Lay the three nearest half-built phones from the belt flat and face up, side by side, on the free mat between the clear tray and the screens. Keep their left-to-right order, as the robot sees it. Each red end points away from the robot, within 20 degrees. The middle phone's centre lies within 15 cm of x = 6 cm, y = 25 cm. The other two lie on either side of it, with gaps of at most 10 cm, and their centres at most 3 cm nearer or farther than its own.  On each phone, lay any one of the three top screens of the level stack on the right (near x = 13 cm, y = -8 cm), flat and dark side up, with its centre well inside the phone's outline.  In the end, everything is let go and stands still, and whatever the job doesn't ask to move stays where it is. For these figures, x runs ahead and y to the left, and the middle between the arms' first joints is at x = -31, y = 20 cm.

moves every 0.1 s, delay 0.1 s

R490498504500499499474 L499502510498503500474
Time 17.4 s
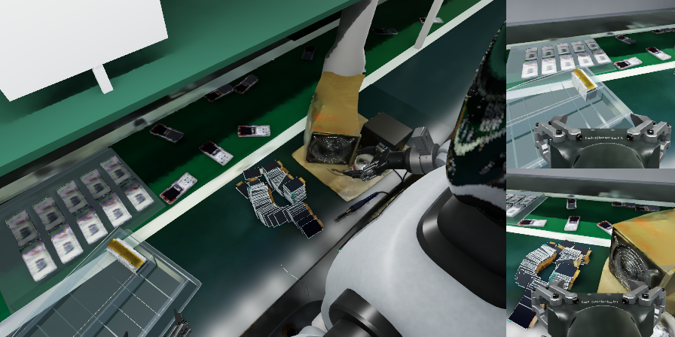C552 R572685403433559545556500583102e662643290 L445682290464558573590501544102e541633178

R480496508499498498474 L498503519497505500474
R469491512500496498480e512512546 L496503528496508501480
R465490513500495498494e535485570 L496506530495509501494e438501491
R464491512500494497500 L496505532495509501500e432495492
R467496509499494495500 L498507531495509500500
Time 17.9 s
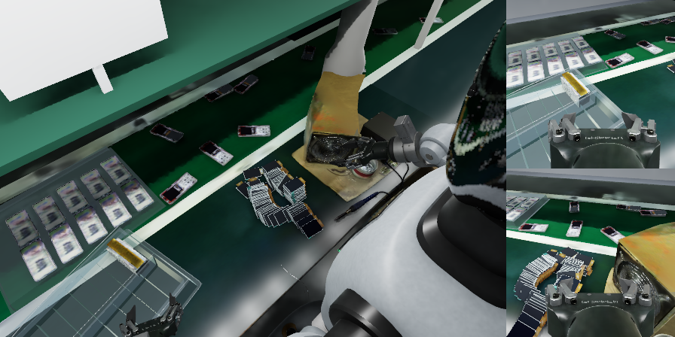C552 R560681408433561542553500585076e669642310 L443683301472562573594504533077e521635176

R467496510499495496500e521461590 L497506531495509501500
R467495512500495496500e508465586 L495507530495508501500e428484505
R467494513500494496500 L496507531495509500500e421471508
R466493514500495496500 L496508530494509501500
R467493516500496496500e483469572 L494507530494508501500
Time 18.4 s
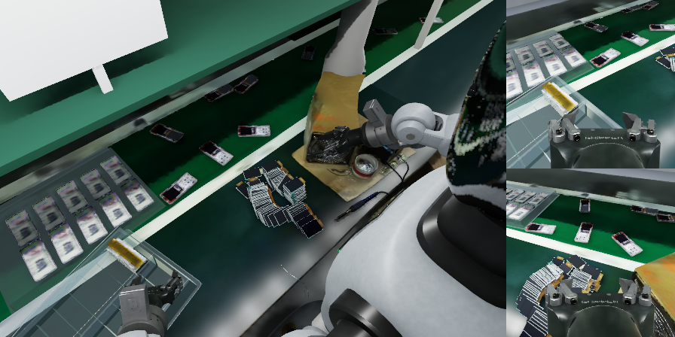C552 R543679413434566535546500589076e675626351 L442686317483569571598507518076e486629179

R467494516500495496500e478458572 L495507530494509501500e435470528
R468495519500495496500 L493508529494509501500
R470495521501496496500 L493508528495508501500
R469497523500496496500e468496540 L492508529495508501500e458486537
R466498524500495497500e466488542 L494509530494509501500e460485540
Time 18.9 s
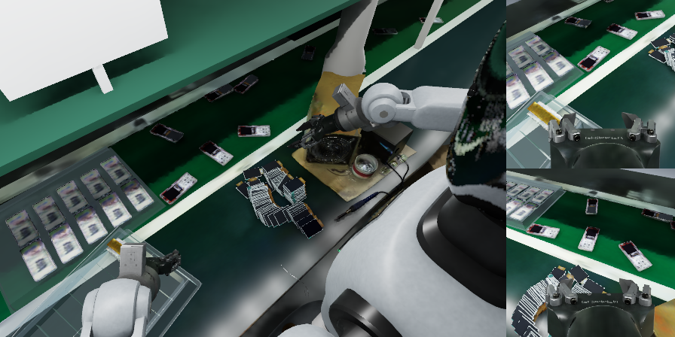C552 R527677420436571528539499592076e664615379 L441689333493575566600508501076e457619194

R468500528500495496500e463479542 L491509529494509501500
R470504533500495495500e461478540 L492510529494509501500
R469507537500494495500e458480538 L490510531494508501500
R470509539500494495500e458482535 L491510531494508501500
R477512540500496495500 L490510529494508501500
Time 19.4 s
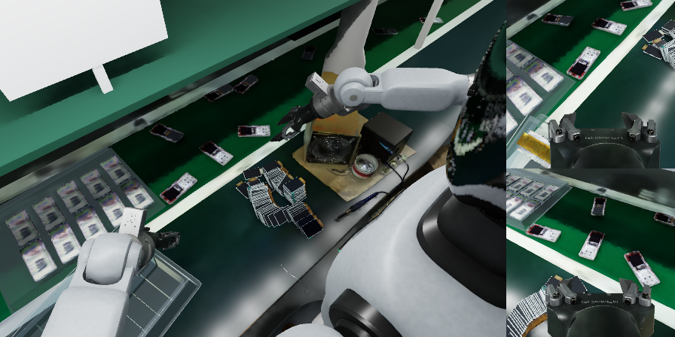C552 R514680430438576521530499595076e648610395 L439694348502580559598509485076e441613215

R484515537500496496500 L490510528495509501500
R488519533499496496500 L490510529495508501500
R491522532499497496500 L490512529494507501500e488496545
R494523531499497497500 L489512529494508501500
R496524531499497497500e473494512 L488512528495508501500
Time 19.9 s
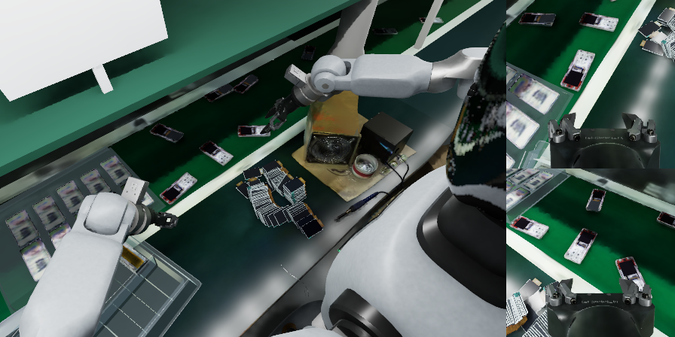C552 R506688445442580514522498598076e633609404 L436699363511586550594507468076e433611238

R498525532500497497500e472492512 L487512528495507501500
R499524532500497496500 L489512529495508501500
R501526531500497496500 L489512529495508501500e501490551
R499525531500497497500 L487513527495507501500e504489552
R500526530499497497500 L486513527494507502500
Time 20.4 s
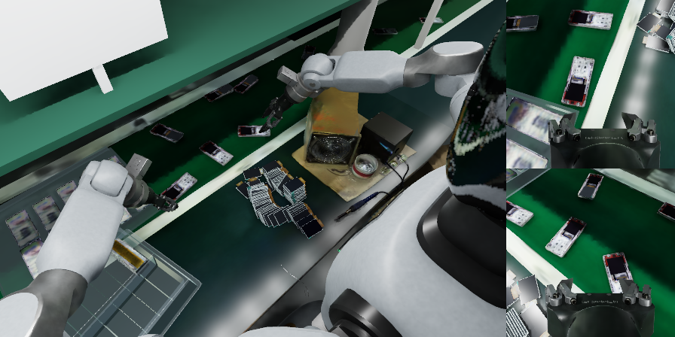C552 R505701459445583509515499599076e619608409 L434705378517590541588504453076e432609262

R500524529499498497500 L486512525495507502500
R501516521 L489507517497504501500
R501513516500499498500 L488507512497502501500
R501514513e478500502 L491507512497503501500
R500513514500499498500e477501502 L495505514498504501500
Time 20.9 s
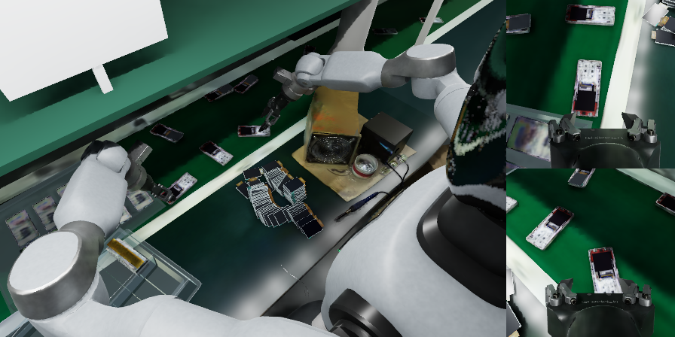C552 R505710469447585506511500599076e607611410 L430709388520593532583502444076e436608281

R502510513 L492504510498503501500
R499506511501499499500 L492504507
R500507507 L495503507499501501500
R500507505500499499500 L496503504499501500500
R500506505 L498503504499502500500
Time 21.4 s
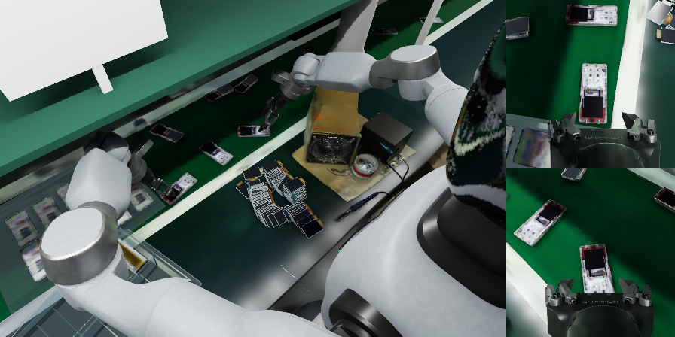C552 R505714474449586505509499600076e599612411 L429711393521593529580501440076e440609291

R501506505500499499500 L496503503
R501506505 L497503504498501500500
R500505504 L498503503e508499513
R500504502 L498502503
R500502500 L496500500
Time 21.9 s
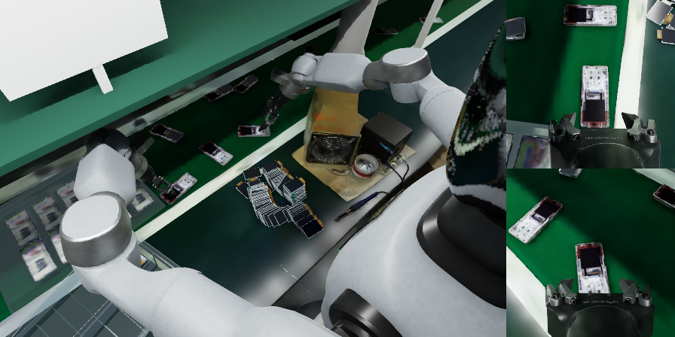C552 R505716476450586505509499600076e595614410 L429712395522594527579499438076e444609297

L498499500
hold
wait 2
R496505498499498500500 L503505505500501501500
R493509497 L506510509
R491513498500498499500 L512520515
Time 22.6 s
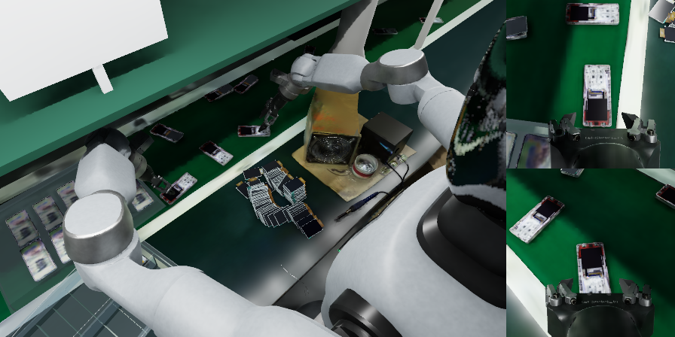C552 R504717475449586503507500600076e593615410 L429713396521594527578500438076e445610298

R491515498 L512526517
R492513500 L510524514
R496511500500499500500 L504519510
R498509502 L499515505
R499509502 L500514503
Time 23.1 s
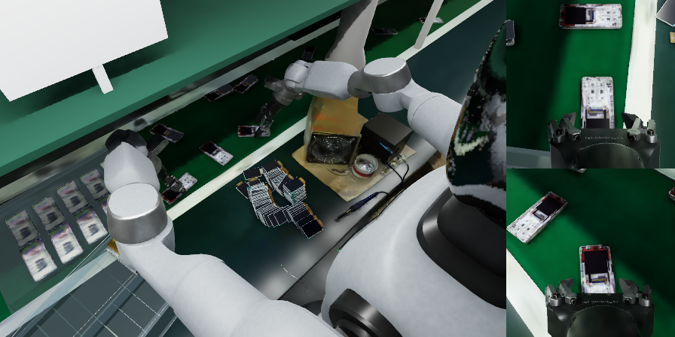C552 R499723474450586502504500600076e585619408 L435723403521594527578500437076e454617308

R499506502500501500492 L499508500500500500492
R500502501500501500492 L498503499500500500492
R500500501500500500484 L497501498500500500484
R500499501500500500484 L499501498500500500484
R500499502500501500484 L500501498499500500484
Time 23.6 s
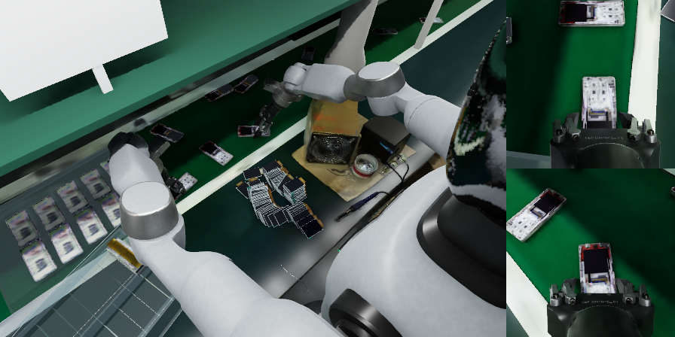C552 R499725474450587502504500600063e582621406 L435726404521594527578500437063e458619311

R500499501500500500484 L500501499499500500485
R500500500500500500486 L500501500500500500487
R500500500500500500492 L500501499500500500492
R500500500500500500492 L500501499500500500492
R500492500500500500492 L500492499500500500492
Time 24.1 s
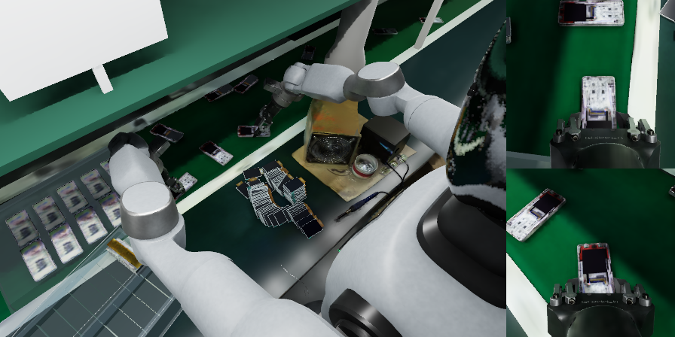C552 R499725474450587502504500600058e583620407 L435726404522594527578500437057e457619310

R501484501 L500484499
R500469502 L499470502
R500461502 L503462504
R498472501 L504473504
R499489500 L505489503
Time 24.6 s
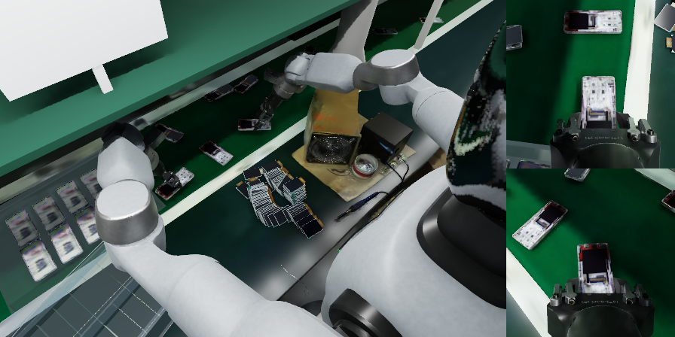C552 R499714475450587502505500600058e588614409 L433715403521594527578500438057e451613306

L505500501e501505499
R502501501 L502500501e501505499
R502501501
R502500501
L498499500
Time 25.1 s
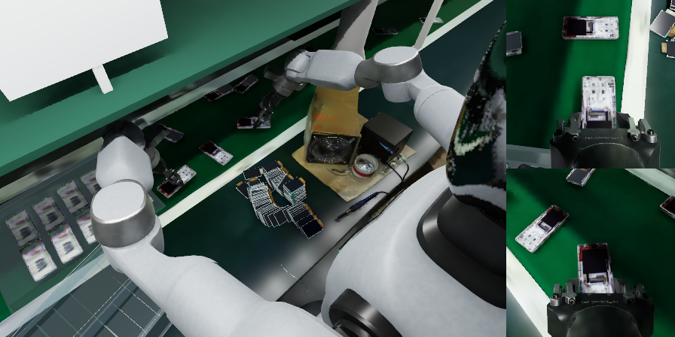C552 R499713474450586502504500600058e590613410 L435714403522594527578500437057e450612305

hold
hold
hold
hold
hold
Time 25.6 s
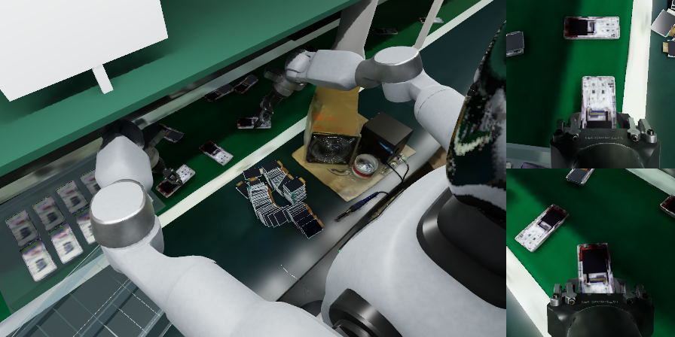C552 R499713474450587502504500600058e591613410 L434714404521594527578500437057e450612305

R499497491500502500490 L504499494500504500490
R499493481500504500490 L507498489500508500490
R495488468499505501490 L509496484500512500490
R493486462499506501490 L512495481500514500490
R493487462499505502490 L511496482500513500490
R493489461500505502490 L512496482500513500490
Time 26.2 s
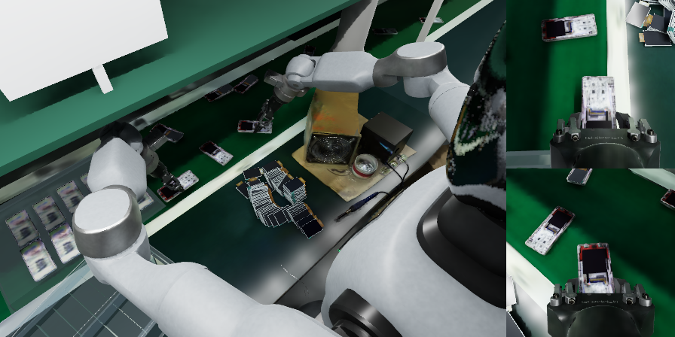C552 R500710465452587508515499599058e603610411 L438713397526594523567500425057e446610300

R496494459500506501490 L513497481500514500490
R495496459499504501490e516493499 L511497482500513500490
R495497460498504501490e511492500 L512498482500513500490
R497497463500506500490 L512498481500515500490
R497498463500505500490 L511499481500513500490
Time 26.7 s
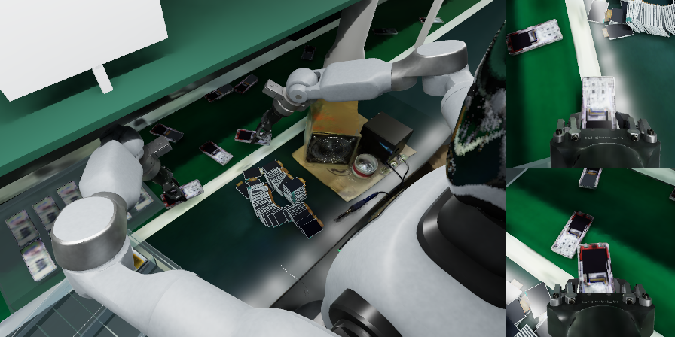C552 R499707448452587514527499596058e613608410 L443711387531594517547500412057e442607294

R496499459499505501490 L511499482500513500490
R497499460499506501490e504496500 L512499480500514500490
R497500461499505500490e500492502 L511499482500513500490
R497499464500505500490 L511500481500513500490
R495498462500506501490 L512500480500514500490
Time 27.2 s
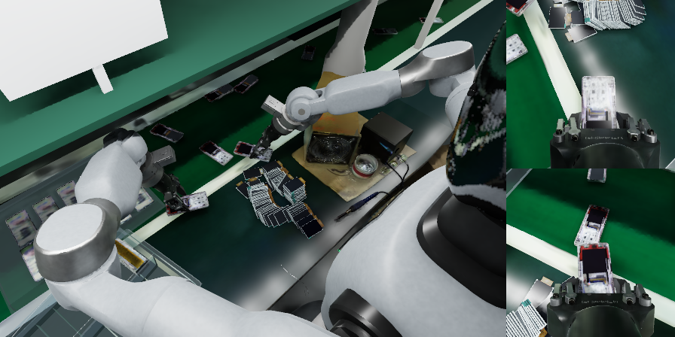C552 R499707431454587519538499592058e617609409 L448711378533594509526500403057e439605289

R495500461499505501490 L511501481500513500490
R495500461499505501490e491498502 L511501481500513500490
R494499460499506501490e487497503 L512500480500514500490
R495499462500504500490 L511500481500513500490
R495499462500505500490 L511500481500513500490
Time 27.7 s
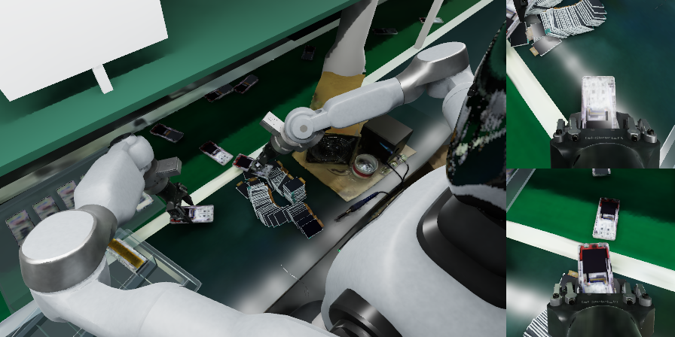C552 R498707414457587525549499587058e614610410 L454711368535594501503500400057e437603286

R496501460499506501490 L512500479500514500490
R495500459499505501490 L511500481500513500490
R496500461499505501490 L512500481500513500490
R495499459499506501490 L512501480500514500490
R496500461499506500490 L511501481499513500490
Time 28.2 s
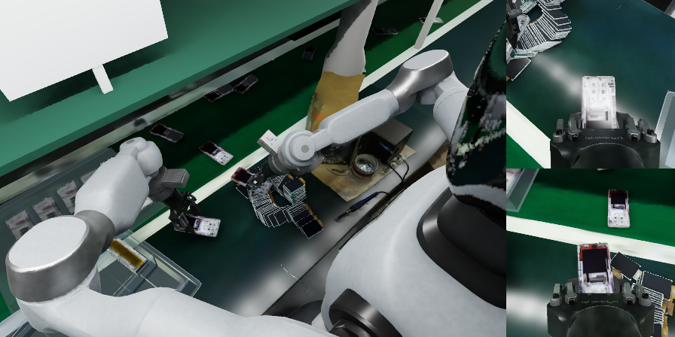C552 R498708398460586530559499581058e607615409 L459712359534594494480501402057e435601282

R495500460499505500490 L511501481499513500490
R495500460499506501490 L511501480500514500490
R496501461498505501490e477520493 L510501481500513500490e498490497
R496504461498506501490 L511502482500513500490e499490499
R496506462499508501490 L511503482500514500490
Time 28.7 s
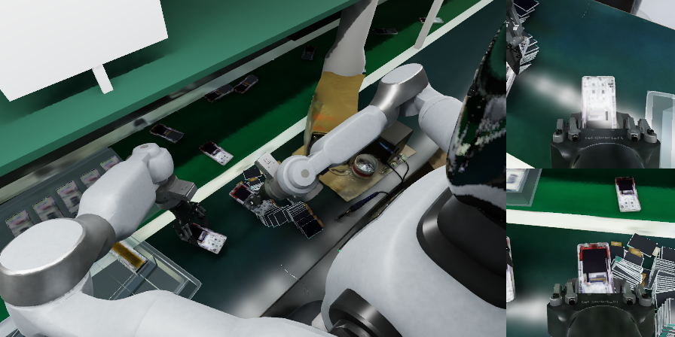C552 R497708381464587535568499573058e596623407 L463712349531594485458500409057e435599280

R496506463499506500490 L512504483500513499490
R497514470499506500490 L510508483500515499490
R498523475500507500490e470512489 L510512482500518500490
R500531481499507499490e473510490 L510522484500519500490
R499531489500505500490 L510528489500519499490
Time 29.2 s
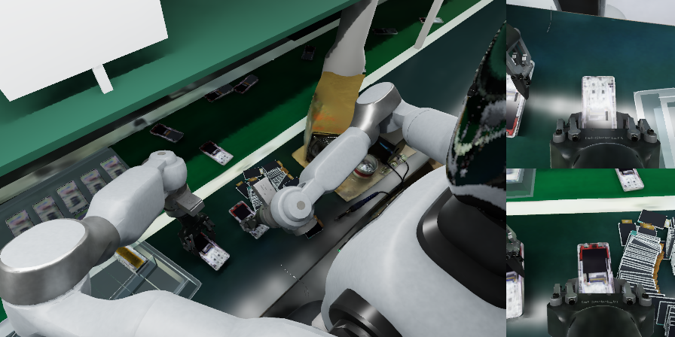C552 R496715366468587538577500564058e583632402 L467717341525594478434500425057e435599281

R499523497500504500490 L506523494499511499490
R501517496 L502515498499503499490
R498507499500500500514e489491502 L499507501500500500514
R499504499500500500511e487487504 L500504501500500500511
R497499501501500501509 L501501502501500500509
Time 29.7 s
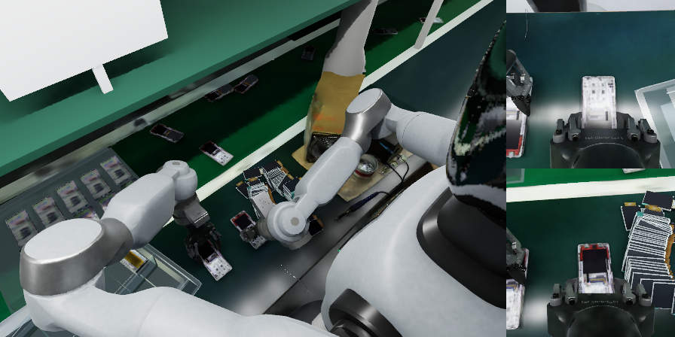C552 R497724364470587540580500560063e578634400 L469725338523594474425500434062e436604284

hold
R499493499 L501494500
R499486499 L501487500
R498476499 L500476500
R498470500e490473509 L500471501
